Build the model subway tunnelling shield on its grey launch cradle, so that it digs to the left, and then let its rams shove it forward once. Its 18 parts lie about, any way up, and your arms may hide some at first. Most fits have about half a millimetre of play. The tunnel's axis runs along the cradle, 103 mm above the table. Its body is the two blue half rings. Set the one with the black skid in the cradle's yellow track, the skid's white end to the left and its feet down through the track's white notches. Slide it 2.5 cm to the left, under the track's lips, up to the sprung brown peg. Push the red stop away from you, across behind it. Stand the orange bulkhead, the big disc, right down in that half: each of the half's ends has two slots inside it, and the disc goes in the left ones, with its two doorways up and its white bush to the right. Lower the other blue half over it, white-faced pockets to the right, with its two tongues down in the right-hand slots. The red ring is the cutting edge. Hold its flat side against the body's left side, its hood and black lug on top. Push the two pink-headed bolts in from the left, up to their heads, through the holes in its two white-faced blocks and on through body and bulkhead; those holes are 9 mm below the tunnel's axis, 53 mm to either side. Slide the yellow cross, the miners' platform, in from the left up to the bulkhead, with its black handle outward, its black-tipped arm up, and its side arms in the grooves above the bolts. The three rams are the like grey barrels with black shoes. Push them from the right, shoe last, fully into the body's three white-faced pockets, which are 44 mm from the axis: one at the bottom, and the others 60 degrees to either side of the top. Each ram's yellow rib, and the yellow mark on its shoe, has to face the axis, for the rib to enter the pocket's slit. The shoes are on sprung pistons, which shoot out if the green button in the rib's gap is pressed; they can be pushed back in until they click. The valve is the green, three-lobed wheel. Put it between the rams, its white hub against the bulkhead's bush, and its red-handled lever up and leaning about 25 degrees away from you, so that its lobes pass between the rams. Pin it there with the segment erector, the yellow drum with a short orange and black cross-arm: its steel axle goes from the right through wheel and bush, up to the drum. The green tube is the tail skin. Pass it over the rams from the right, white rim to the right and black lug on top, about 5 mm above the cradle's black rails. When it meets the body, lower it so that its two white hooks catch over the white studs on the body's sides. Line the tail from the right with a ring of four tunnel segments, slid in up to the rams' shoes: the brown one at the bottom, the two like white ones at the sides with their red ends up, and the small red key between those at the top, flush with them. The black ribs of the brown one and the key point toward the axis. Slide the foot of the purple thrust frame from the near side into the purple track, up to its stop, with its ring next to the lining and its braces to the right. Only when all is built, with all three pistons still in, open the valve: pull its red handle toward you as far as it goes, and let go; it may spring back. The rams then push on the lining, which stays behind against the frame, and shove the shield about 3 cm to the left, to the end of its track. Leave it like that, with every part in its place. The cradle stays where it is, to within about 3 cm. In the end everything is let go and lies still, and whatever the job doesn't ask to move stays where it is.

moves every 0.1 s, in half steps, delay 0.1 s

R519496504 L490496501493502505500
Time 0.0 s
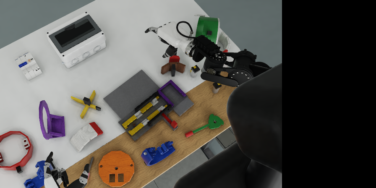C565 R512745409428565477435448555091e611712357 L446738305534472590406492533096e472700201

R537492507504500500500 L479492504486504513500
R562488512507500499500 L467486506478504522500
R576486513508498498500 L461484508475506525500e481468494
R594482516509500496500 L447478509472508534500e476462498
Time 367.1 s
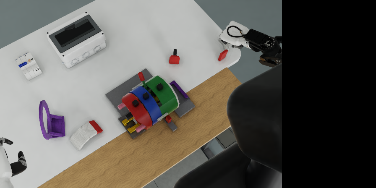C565 R589779432497599484409504541022e631694361 L409722309530560574433459561029e447653221

R499514497
R499506497
hold
hold
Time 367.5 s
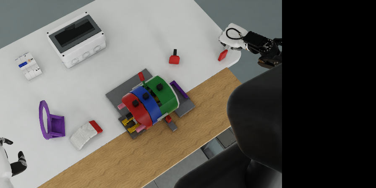C565 R589781432497599483409504541022e630695361 L409722309530560574433459561029e447653221

R501500498500500500475
R501500498500500500475
R503500499500502500493
R502500501502502501493
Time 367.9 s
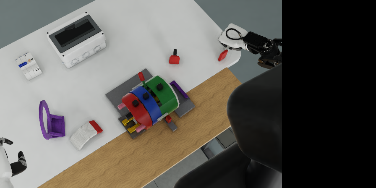C565 R589781431497599483409504541010e630695361 L409722309530560574433459561029e447653221

R500500500499500502493
hold
hold
hold
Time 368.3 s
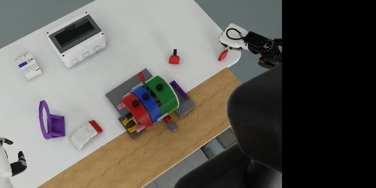C565 R589781431496599483409503541010e630695361 L409722309530560574433459561029e447653221

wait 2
R500480500
R500462500
R494442499494506503493
R486434492484512507493
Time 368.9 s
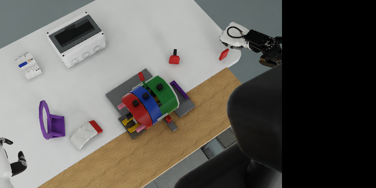C565 R589777430496598481409505542010e632692361 L409722309530560574433459561029e447653221

R473448483473518512493
R467468472464526514493
R458478460458530518493
R454478456455532518493
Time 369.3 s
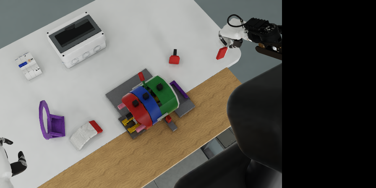C565 R584769425483590460417509555010e633687362 L409722309530560574433459561029e447653221

R453478453454532517493
R453478453452534517493
R453480449452532517493
R451482445453530515493
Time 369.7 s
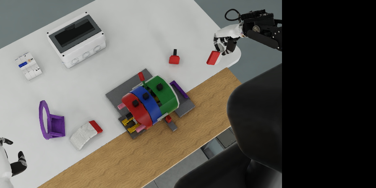C565 R575765414461568438430522568010e630687364 L409722309530560574433459561029e447653221

R450486442451530514493
R448486441448530515493
R450486442448530515493
R452484446450530516493
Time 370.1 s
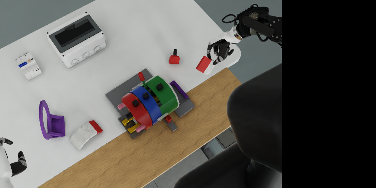C565 R565762401440537429443542571010e625690365 L409722309530560574433459561030e447653221

R457488450451530514493
R465494453453528510493e484498505
R465496455459526511493e486484508
R472494464466524508493
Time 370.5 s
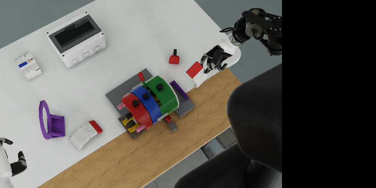C565 R556759390423505436452561563010e622692365 L409722309530560574433459561030e447653221

R468494466470520508493
R465496464473516508493
R463498468482508504493
R466500472490502501493
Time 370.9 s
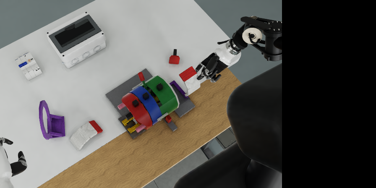C565 R549757383415487449456571555010e620690366 L409722309530560574433459561030e447653221

R477498485
R491500495e491490504
Re494490503
hold
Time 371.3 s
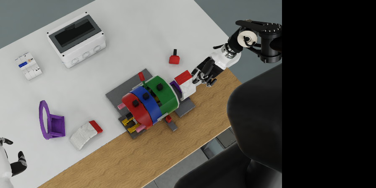C565 R545757380415485449456572553010e618690367 L409722309530560574433459561030e447653221

hold
hold
hold
hold
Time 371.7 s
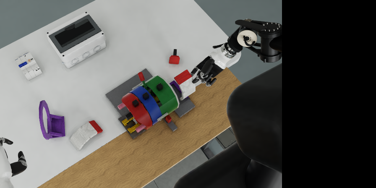C565 R545757380415485449455572553010e618689367 L409722309530560574433459561030e447653221

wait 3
R490498494500498500493
R479498488500496500493
R480498487
R488500489e484484507
R493500492e484478507
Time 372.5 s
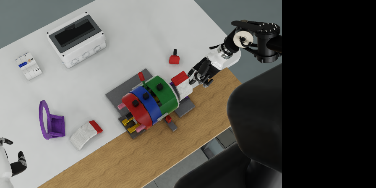C565 R542757379416485448455572553010e616689367 L409722309530560574433459561030e447653221

R491498495
R490498494
R491500492
R494500494e489488503
